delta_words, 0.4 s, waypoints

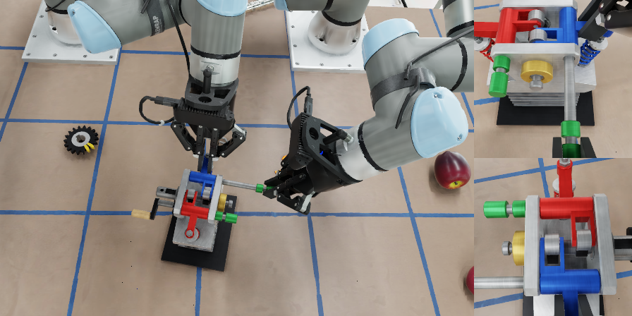R -19 613 336, -7 91 -41, -99 0 17, 12. L 102 613 291, -55 83 8, 15 1 99, 16. Camera 799, 6 87 50, 100 -6 0

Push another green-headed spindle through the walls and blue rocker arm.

R right 0 close 9 L left 18 away 4 tipaway 0 close 12
